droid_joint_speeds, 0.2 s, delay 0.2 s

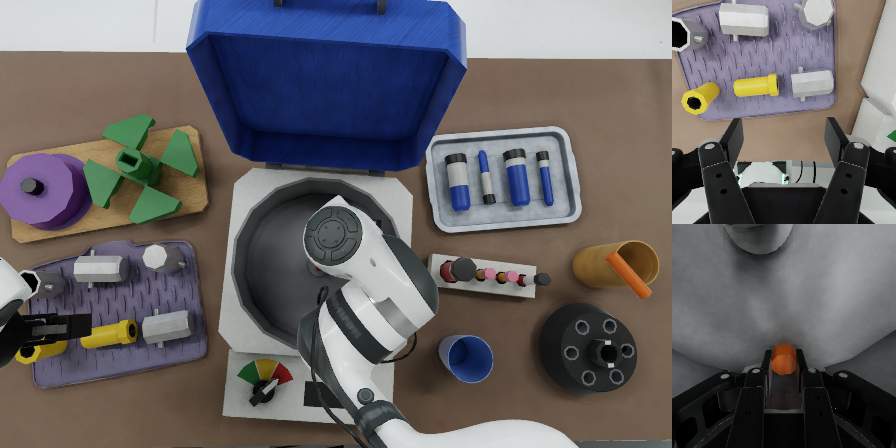R joints 52 23 -18 -105 -5 117 -45, 498 -84 49, -3 -25 -97, 99 -10 0, 24. L joints 9 -30 -16 -130 -8 101 -4, 400 358 272, 0 0 -100, 7 -100 0, 68. Camera 444 9 851, 16 -2 -99, 0 -100 2

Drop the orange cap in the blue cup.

[0.02, -0.11, -0.01, 0.15, -0.02, -0.26, -0.01, 1.00, 0.00, 0.00, 0.00, 0.00, 0.00, 0.00, 0.00, 0.22]
